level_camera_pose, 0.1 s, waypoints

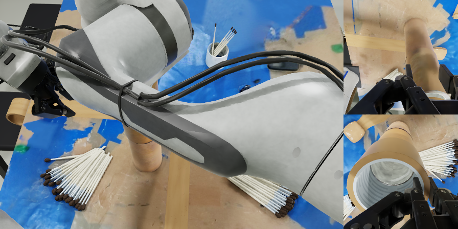R -109 559 385, -7 100 7, -67 1 -74, 14. L -227 591 378, 37 93 3, -7 0 100, 41. Camera 993, 0 86 51, 100 0 0
R473640346493600507433501426014 L443648345537593503493500600041

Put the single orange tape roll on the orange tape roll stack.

R472643347492599507433500426000 L443648344537593503493500600040
